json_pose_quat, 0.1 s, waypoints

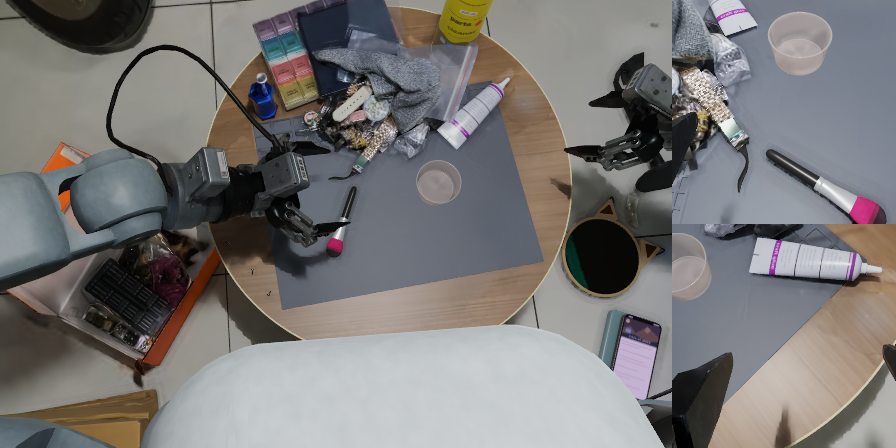R 377 -336 153, 33 47 -82, 82 -57 0, 76. L 325 -7 132, 15 -80 -58, -98 -18 0, 101. Camera 103 15 915, 21 -2 -98, -8 -100 0
{"right": {"position": [0.377, -0.336, 0.153], "rotation": [0.140, -0.846, -0.440, -0.267], "gripper": 0.076}, "left": {"position": [0.325, -0.007, 0.132], "rotation": [0.294, 0.684, -0.567, 0.353], "gripper": 0.101}}

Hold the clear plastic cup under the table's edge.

{"right": {"position": [0.377, -0.337, 0.153], "rotation": [0.140, -0.846, -0.439, -0.267], "gripper": 0.075}, "left": {"position": [0.327, -0.026, 0.125], "rotation": [0.292, 0.688, -0.559, 0.359]}}
